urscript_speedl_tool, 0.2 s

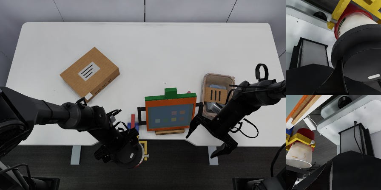R 181 718 129, -41 80 -43, 77 6 -64, 90. L -64 732 107, 33 91 -24, 85 -17 50, 65. Camera 857, -1 92 39, 100 1 0

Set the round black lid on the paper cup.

speedl(in_tool([0.000, 0.000, 0.000, 0.00, 0.00, 0.00]), a=5) # right
rq_move(24) # right
speedl(in_tool([-0.011, 0.046, 0.014, -0.07, 0.00, 0.04]), a=5) # left
rq_move(100) # left
